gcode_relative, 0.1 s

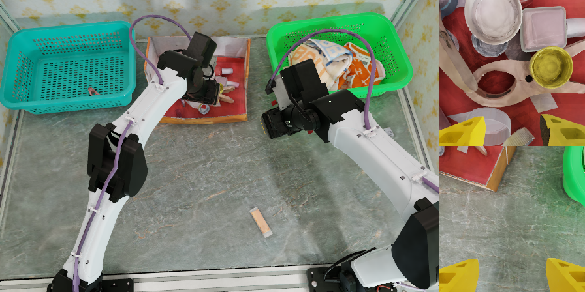R 365 -163 150, 42 16 -89, 36 -93 0, 52. L 505 21 49, 29 -17 -94, -29 -95 8, 42. Camera 1 -2 858, 39 -1 -92, -6 -100 -1

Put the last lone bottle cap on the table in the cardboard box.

T1 G91 G1 X0.0 Y0.0 Z0.0 A0.0 B0.0 C0.0 S52.0
T2 G91 G1 X-1.9 Y3.3 Z12.4 A-0.1 B-0.6 C0.0 S42.5
